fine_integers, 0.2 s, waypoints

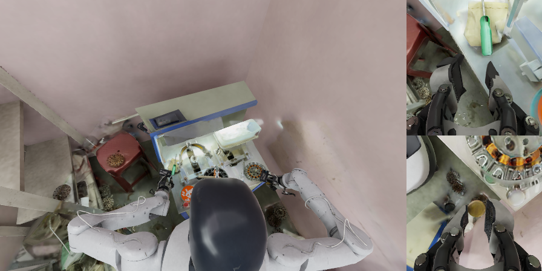R 354 -395 48, 13 28 -95, 90 -43 0, 23. L 379 249 61, 78 -2 -63, -15 -98 -16, 28. Camera 71 47 1184, 48 -1 -88, 1 -100 2
35387,-39452,4831,-24897,-15696,-4003,2305,37886,24881,6146,-27496,3120,-13134,2757

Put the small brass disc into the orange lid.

30989,-35581,4944,-24440,-16479,-3686,0,34797,27697,7662,-28015,4291,-13397,2728
